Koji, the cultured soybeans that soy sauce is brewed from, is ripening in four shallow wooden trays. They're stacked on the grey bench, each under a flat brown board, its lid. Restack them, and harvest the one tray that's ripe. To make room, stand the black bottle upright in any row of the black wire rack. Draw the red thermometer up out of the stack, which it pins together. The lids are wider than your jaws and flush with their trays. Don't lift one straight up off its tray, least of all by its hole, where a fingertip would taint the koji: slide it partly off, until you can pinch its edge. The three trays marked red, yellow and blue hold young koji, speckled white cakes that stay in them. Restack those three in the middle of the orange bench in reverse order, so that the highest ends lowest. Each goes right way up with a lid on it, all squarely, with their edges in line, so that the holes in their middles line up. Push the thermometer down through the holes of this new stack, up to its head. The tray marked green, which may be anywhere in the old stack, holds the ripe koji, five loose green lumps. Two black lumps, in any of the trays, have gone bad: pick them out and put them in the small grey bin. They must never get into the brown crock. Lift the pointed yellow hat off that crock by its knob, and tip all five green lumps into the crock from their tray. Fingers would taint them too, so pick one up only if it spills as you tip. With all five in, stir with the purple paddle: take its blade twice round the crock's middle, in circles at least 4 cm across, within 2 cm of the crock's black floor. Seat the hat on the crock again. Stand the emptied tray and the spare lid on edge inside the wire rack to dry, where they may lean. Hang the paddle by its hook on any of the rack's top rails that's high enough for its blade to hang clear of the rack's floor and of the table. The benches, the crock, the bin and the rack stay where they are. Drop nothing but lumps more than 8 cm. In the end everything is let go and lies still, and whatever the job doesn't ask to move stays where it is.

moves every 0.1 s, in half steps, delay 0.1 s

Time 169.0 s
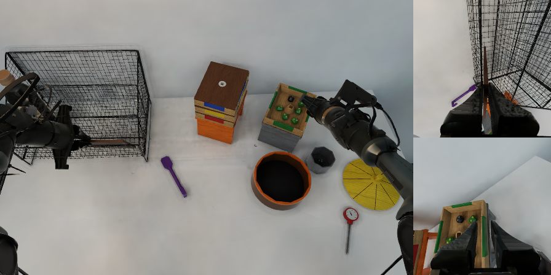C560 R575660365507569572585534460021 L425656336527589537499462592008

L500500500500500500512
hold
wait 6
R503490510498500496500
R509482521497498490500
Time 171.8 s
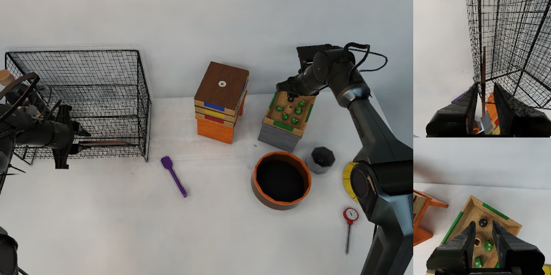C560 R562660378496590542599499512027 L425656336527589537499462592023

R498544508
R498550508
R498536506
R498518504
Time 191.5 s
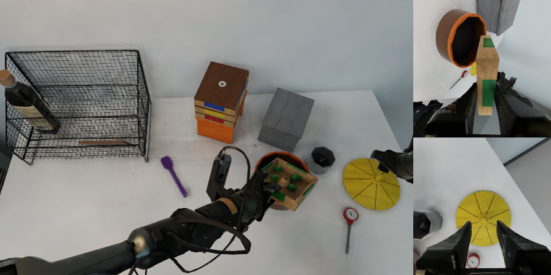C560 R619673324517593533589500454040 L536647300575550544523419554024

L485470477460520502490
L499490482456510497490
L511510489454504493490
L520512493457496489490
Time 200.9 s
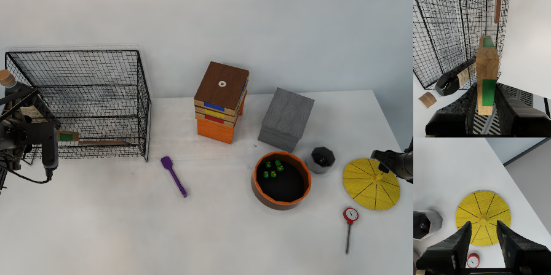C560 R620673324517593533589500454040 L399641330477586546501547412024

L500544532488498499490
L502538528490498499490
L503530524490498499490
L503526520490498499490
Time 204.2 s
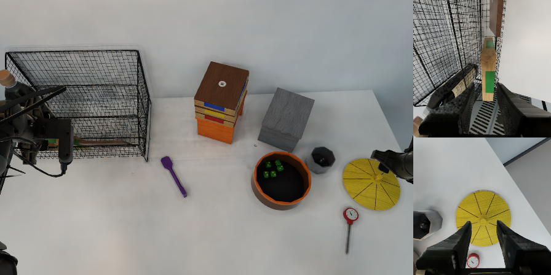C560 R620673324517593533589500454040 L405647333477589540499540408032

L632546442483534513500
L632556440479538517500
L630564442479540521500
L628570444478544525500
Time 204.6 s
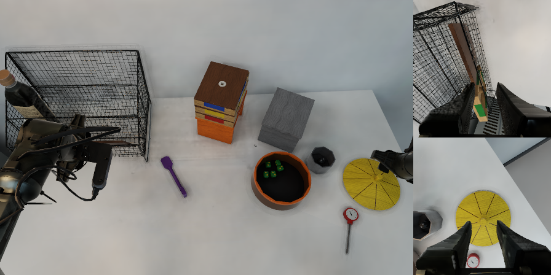C560 R620673324517593533589500454040 L430654323479591535473529408032

L627568450482546531500
L627566454486548533500
L629566460492550538500
L630564464496550538500
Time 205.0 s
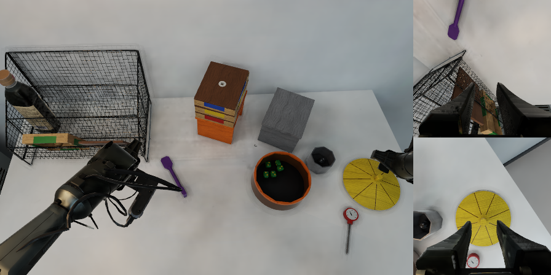C560 R620673324517593533589500454040 L451662317474590535447518417032

L632562466502548538500
L632562468508548537500
L628564474514544533500
L625566480518542527500
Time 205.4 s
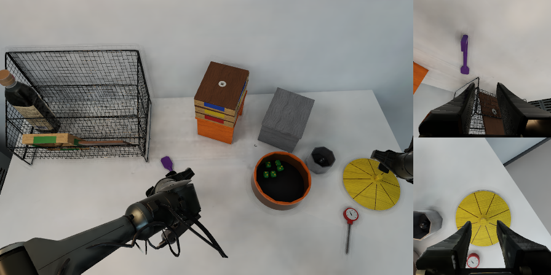C560 R620673324517593533589500454040 L474673310468583545423504437032

L576572499513526519500
L529578514507514510500
L505554518504504504500
L497530512
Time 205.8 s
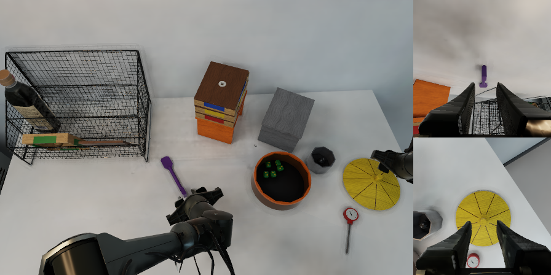C560 R620673324517593533589500454040 L487684310467577555414499450032

L494514504
L494510502
L494510502
L492510502
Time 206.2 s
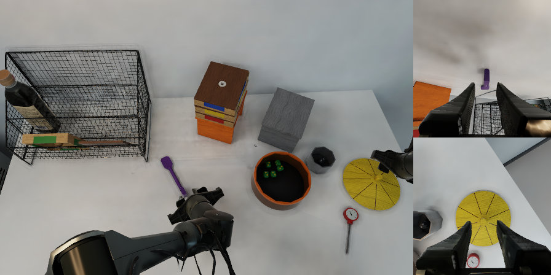C560 R620673324517593533589500454040 L487686310467576556414500450032

L494508500
L496506500
hold
hold
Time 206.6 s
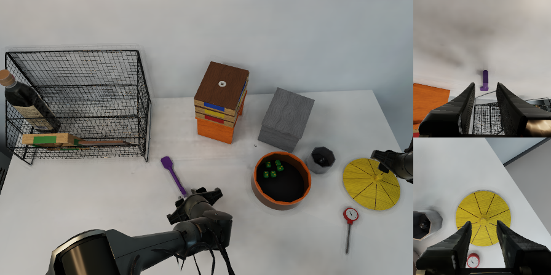C560 R620673324517593533589500454040 L486687311467576556413499450032

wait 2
L496514506
L493528512
L491536515
L491538515
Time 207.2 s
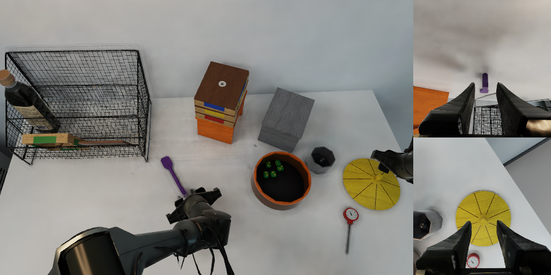C560 R620673324517593533589500454040 L485690312467576556413499450032

L495524512
L500512506
hold
hold
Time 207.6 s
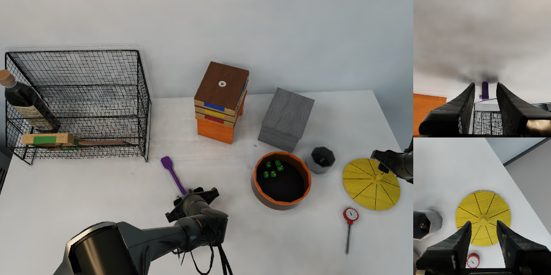C560 R620673324517593533589500454040 L484694313467576556413499450032

hold
hold
L502498500500500498469
L502500500500500498469
L500500500500500498484
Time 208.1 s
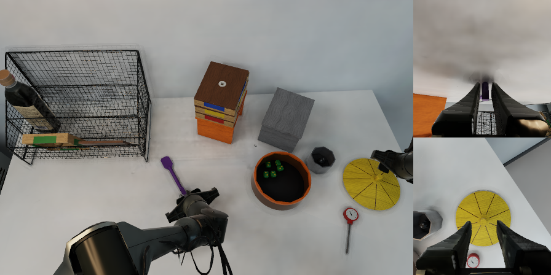C560 R620673324517593533589500454040 L485694313467576556413499450010

L500498500500500500492
L500498500500500500492
L500498500500500500492
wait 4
L502470502502498496492
L506440506504498494492
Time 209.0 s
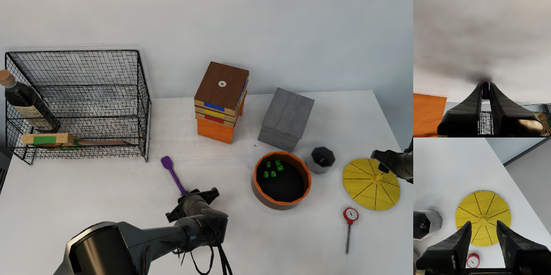C560 R620673324517593533589500454040 L485694313467576556413500450010

L506400504504496492492
L504372502505494490492
L520382501504480472492
L534404500503468454492
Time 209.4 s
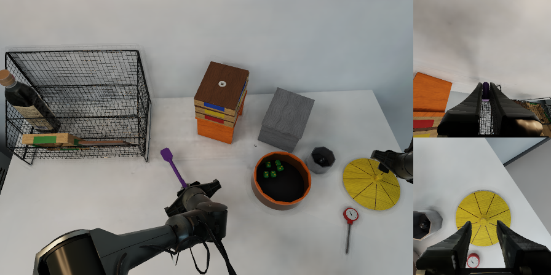C560 R620673324517593533589500454040 L486680314471577557414506449010

L546428499502460442492
L552440497502456438492
L558440500500456434492
L564438502500456432492
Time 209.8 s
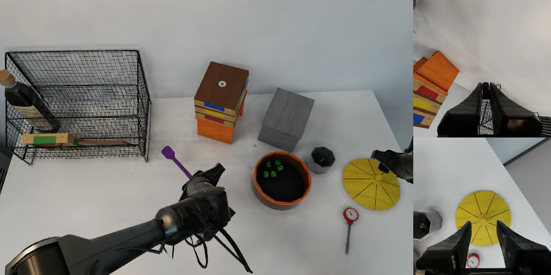C560 R620673324517593533589500454040 L493668314482583553432529433010

L570432502498458430492
L576426505498458428492
L580422503496460428492
L582416503495462426492
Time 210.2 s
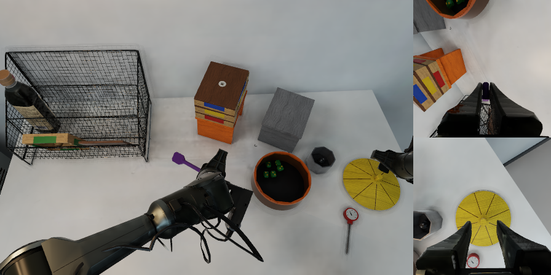C560 R620673324517593533589500454040 L503660314500586550464547419010

L584412503493464425492
L586408503491464425492
L590420504486466427492
L594432506482466429492
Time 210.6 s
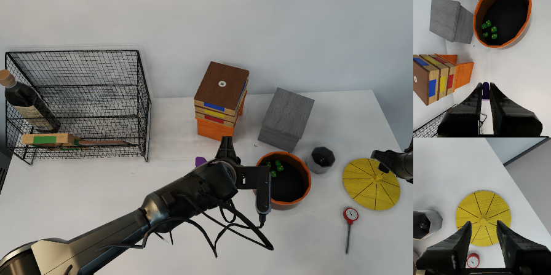C560 R620673324517593533589500454040 L515649315521585549501550413010

L596432506480468429492
L598430508478470429492
L600432510478472427492
L603432512476472426492
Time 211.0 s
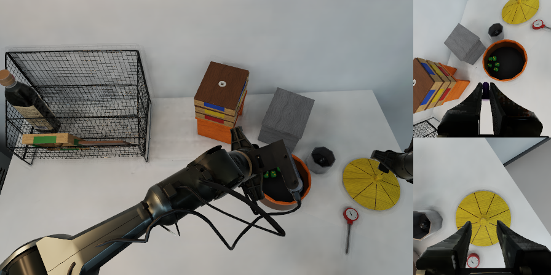C560 R620673324517593533589500454040 L529639315543578546533534412010

L601466518474472430492
L599498520474474434492
L569536516483482455492
L539558510490490473492
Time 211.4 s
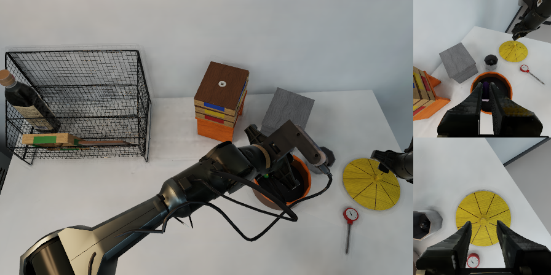C560 R620673324517593533589500454040 L544637318560566545554508416010

L518544505497496488492
L512516503498498492492
L512494503500500492492
L510486503500500492492
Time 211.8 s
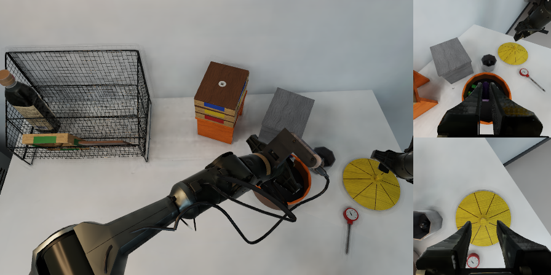C560 R620673324517593533589500454040 L546646319562564545557502418010

L510486501502500492492
L510488501502500494492
L506490502
L504494502
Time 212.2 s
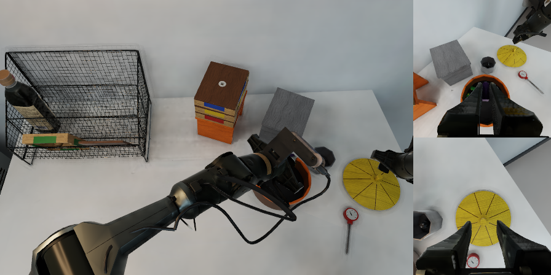C560 R620673324517593533589500454040 L547645319564562545557501418010

L502494502
L502494500
L502496500
L502496500
L502496500
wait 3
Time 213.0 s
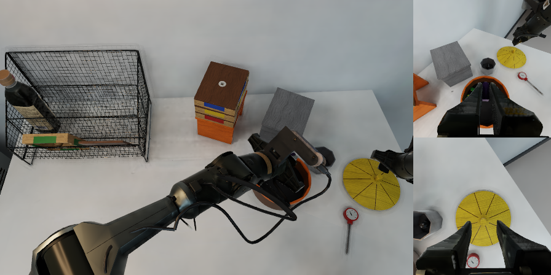C560 R620673324517593533589500454040 L547644319564562545557501418010

hold
L518508507504500494492
L533514514509500489492
L533526512509500489492
L526534506506502492492
L508536504504500498492
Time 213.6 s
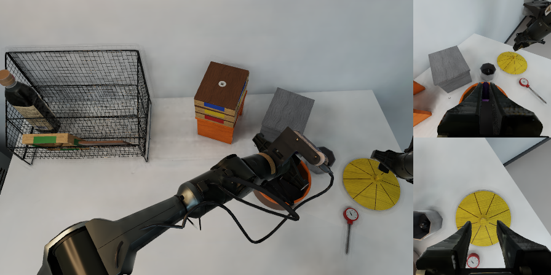C560 R620673324517593533589500454040 L552646322568556548558500418010

L496536508
L485520515500496506492
L476506525498494508492
L468502526493494512492
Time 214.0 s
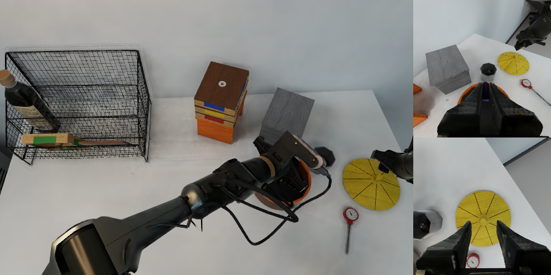C560 R620673324517593533589500454040 L552650323568555549559500419010

L464502524491494513492
L467506514489496517492
L470508502487498517492
L476508493487502517492
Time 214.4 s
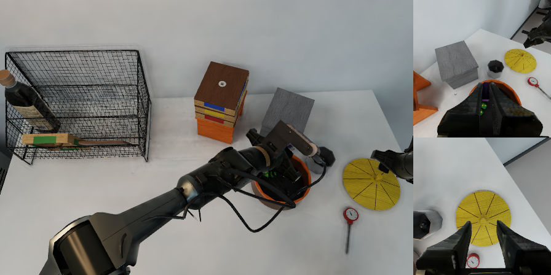C560 R620673324517593533589500454040 L547649327562561549562500421010

L481510485487504517492
L488508473489506517492
L494508466489506515492
L500508462489508513492
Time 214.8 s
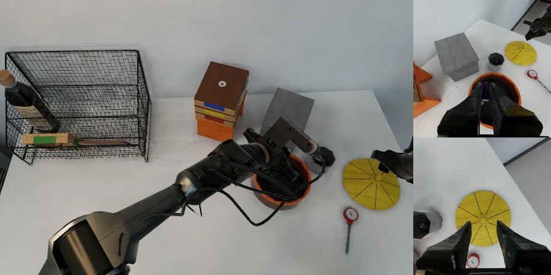C560 R620673324517593533589500454040 L545649325558568544561500421010

L511506455491510511492
L515510453495510510492
L519516453498510506492
L523514459500510502492
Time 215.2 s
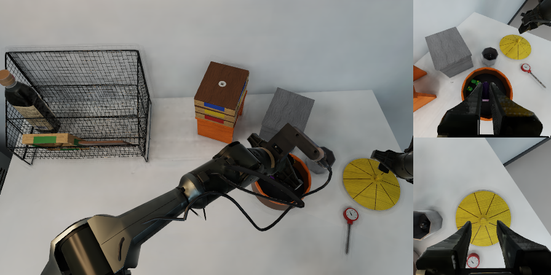C560 R620673324517593533589500454040 L547649319557572539558499418010

L522514463502510500492
L526508472504508496492
L530506476508508493492
L527506486511506491492
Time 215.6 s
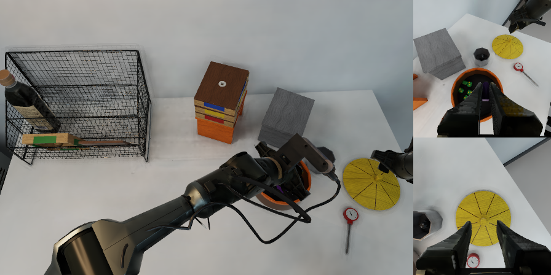C560 R620673324517593533589500454040 L551650315560570538554499416010

L522508493511504489492
L512508503511502489492
L507510510511500489492
L499508520511498491492
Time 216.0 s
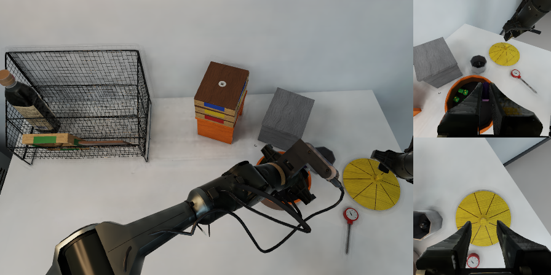C560 R620673324517593533589500454040 L555650315566562541553499415010

L494506528511494491492
L486508531508494493492
L480508537506492494492
L474506538504492500492
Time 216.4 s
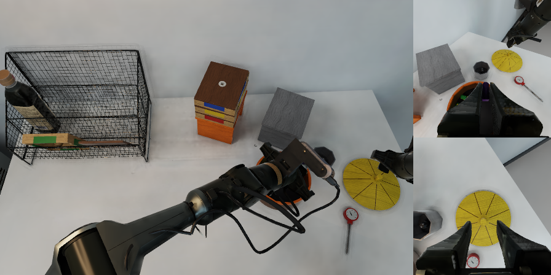C560 R620673324517593533589500454040 L555650318569556546555500417010

L474500536500492502492
L470502532498492506492
L468502530495494510492
L467504522491494513492
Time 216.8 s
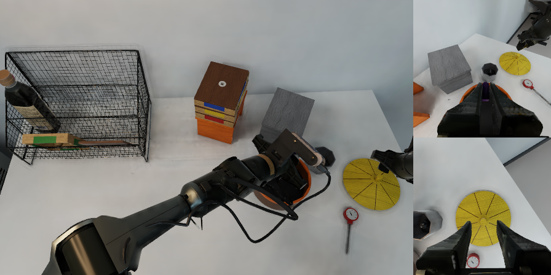C560 R620673324517593533589500454040 L551649324567556549559500420010

L467504516489496515492
L470506504489498517492
L472508496489500517492
L479510485487502517492
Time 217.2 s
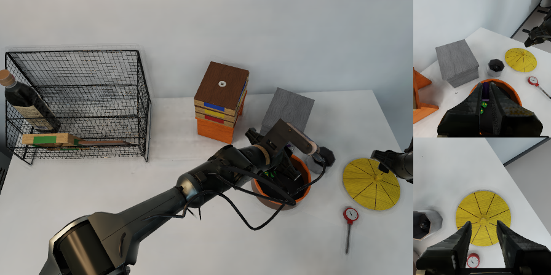C560 R620673324517593533589500454040 L547649327562562548562500421010

L485508477487504517492
L492506467489508517492
L498506462489508515492
L509506456491510511492
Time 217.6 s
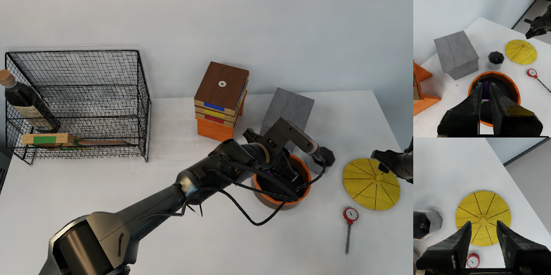C560 R620673324517593533589500454040 L545649324557570543561499421010

L517506453494512508492
L521512453498512506492
L521516455498512504492
L525514459502510500492
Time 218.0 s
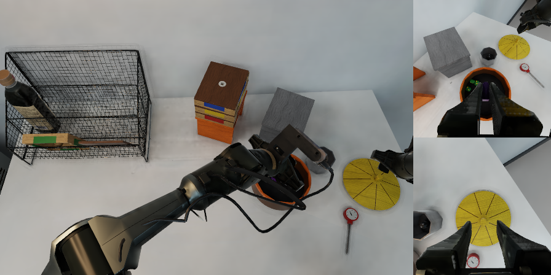C560 R620673324517593533589500454040 L548649318558572539557499418010

L528512464504510498492
L530508472506508492492
L527506482509506491492
L520508493511504491492
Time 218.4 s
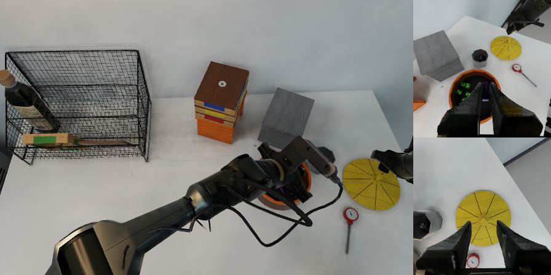C560 R620673324517593533589500454040 L553650314562568538553499415010

L516506501511502489492
L509506511511500489492
L503508516511498489492
L495508524511496491492
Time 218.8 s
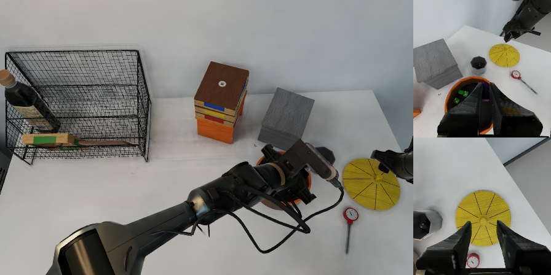C560 R620673324517593533589500454040 L555650315567562542553499415010

L488510531509494491492
L480508537506492494492
L476508539506492498492
L472504536502492502492
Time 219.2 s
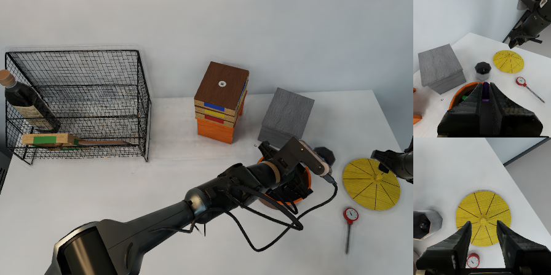C560 R620673324517593533589500454040 L554650319569556547556500417010

L472500534500492506492
L468502530495494510492
L464502526493494512492
L465504516491496515492
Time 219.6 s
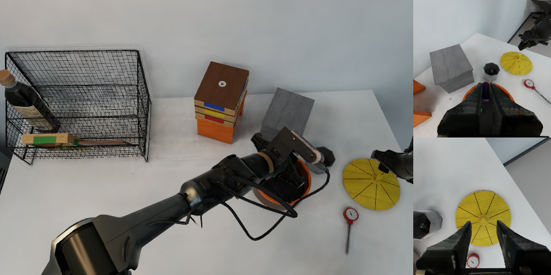C560 R620673324517593533589500454040 L550649325566557549560500420010

L470506506489498517492
L474504494487500517492
L479504489487502517492
L483512479487504517492
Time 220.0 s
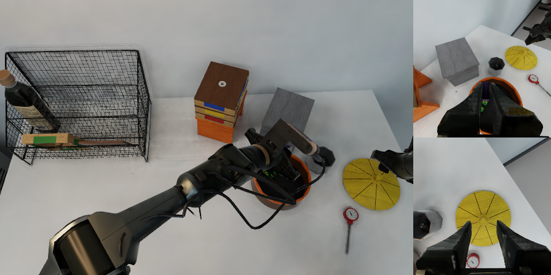C560 R620673324517593533589500454040 L546649327561564547561500421010

L486516471487506517492
L489516475491504513492
L491514483493502510492
L493514486496502508492
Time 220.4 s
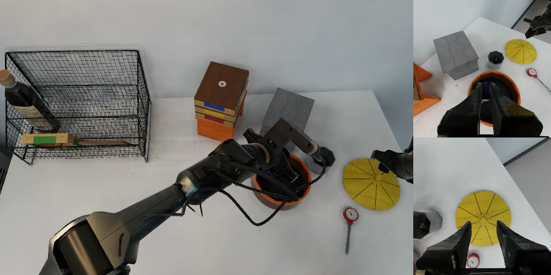C560 R620673324517593533589500454040 L545649325558569544561500421010

L493512488496502508492
L495512488496502508492
L495512488496502508492
L495512490496502506492
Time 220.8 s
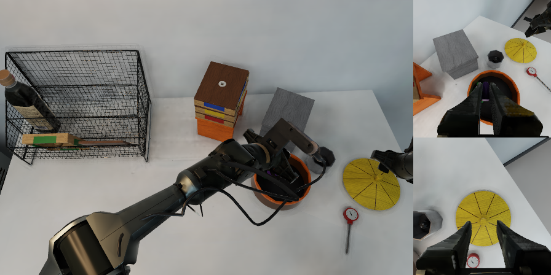C560 R620673324517593533589500454040 L545649324557570543561500420010

L495512492
L494512494
L496510494
L496510496
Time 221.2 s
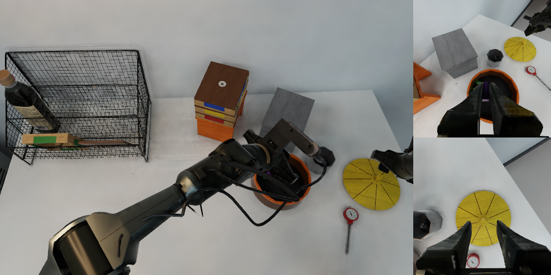C560 R620673324517593533589500454040 L544649324557571543560500420010

L496510496
L498508498
L498508498
L498506500
L498506500
L500506500
L500506500
L500506500
L500504500
L500504500
L500504500
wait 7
L503506488498502502492
L505510478496504506492
L510510471496506506492
L514510461496508506492
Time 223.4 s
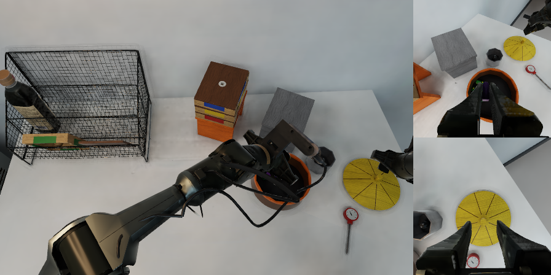C560 R620673324517593533589500454040 L544651322555573541559500419010

L526486470502508496492
L528486468502508496492
L532486468504508494492
L536484468504508492492
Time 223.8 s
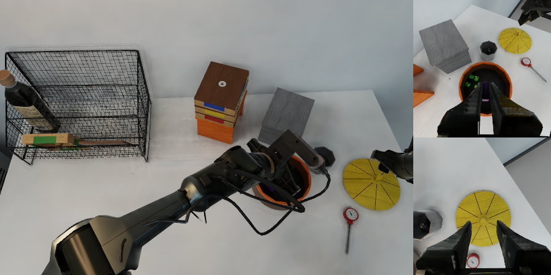C560 R620673324517593533589500454040 L546653317555575537556500417010

L538484474507508488492
L539482480509506485492
L537482488511504483492
L536482494511502481492
